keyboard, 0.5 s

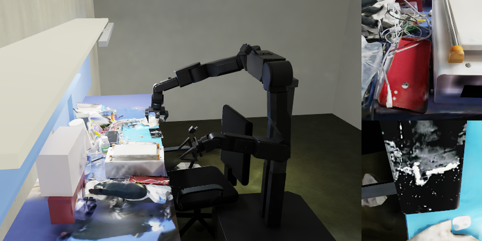R -157 777 2121, -8 98 17, -99 -6 -11, 100. L 4 713 1503, -93 35 -10, -10 2 99, 99. Camera 848, 0 34 94, 100 0 0

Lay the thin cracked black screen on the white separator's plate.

R> a6 f33 s6 q4 l1
